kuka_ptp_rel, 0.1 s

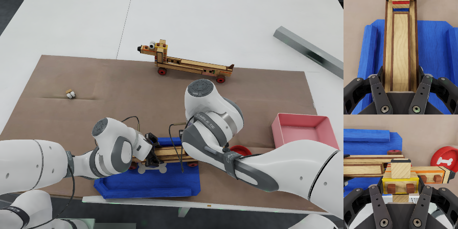R joints 44 -11 -3 -128 -4 112 38, 352 -99 177, -1 -10 -100, 12 -99 9, 64. L joints -76 -13 27 -154 -54 163 87, 330 48 70, 7 -55 -83, -99 -12 0, 64. Camera 0 -1 975, 51 1 -86, 6 -100 2

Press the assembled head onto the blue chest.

R: PTP_REL {A1 -0.01, A2 0.07, A3 -0.21, A4 0.05, A5 0.34, A6 -0.09, A7 -0.38}
R: GRIP(24.8)
L: GRIP(24.1)
